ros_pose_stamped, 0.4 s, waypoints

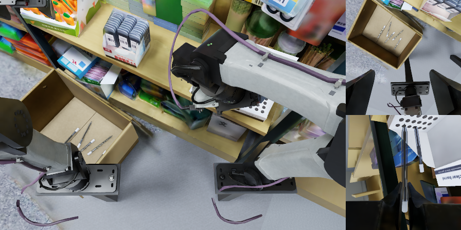R 166 -221 604, 21 -55 -81, 98 7 21, 8. L 278 271 755, 46 -2 -89, -1 -100 2, 87. Camera -116 -5 1154, 39 -2 -92, -1 -100 1
right_pose: {position: {x: 0.1663, y: -0.2209, z: 0.6044}, orientation: {x: 0.670, y: 0.675, z: -0.126, w: 0.281}}
right_gripper: {position: 0.0075}
left_pose: {position: {x: 0.2785, y: 0.2712, z: 0.7551}, orientation: {x: 0.971, y: -0.002, z: 0.237, w: 0.010}}
left_gripper: {position: 0.0870}

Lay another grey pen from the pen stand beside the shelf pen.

right_pose: {position: {x: 0.1746, y: -0.1706, z: 0.6078}, orientation: {x: 0.812, y: 0.529, z: 0.047, w: 0.242}}
right_gripper: {position: 0.0000}
left_pose: {position: {x: 0.2784, y: 0.2712, z: 0.7552}, orientation: {x: 0.971, y: -0.002, z: 0.237, w: 0.011}}
